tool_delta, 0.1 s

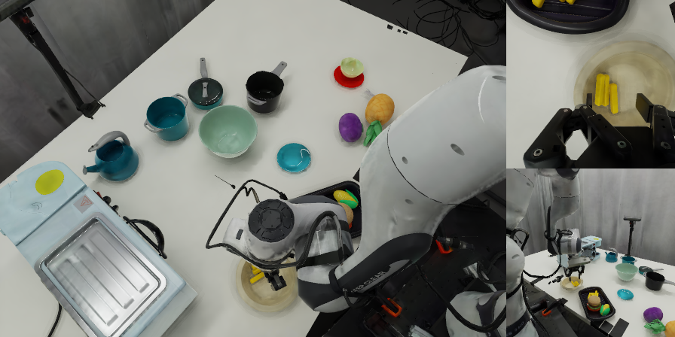R 30 835 159, 0 100 0, 42 0 -91, 62. Camera 890, 0 89 45, 100 0 0

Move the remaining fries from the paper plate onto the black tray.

R500500500500500501499
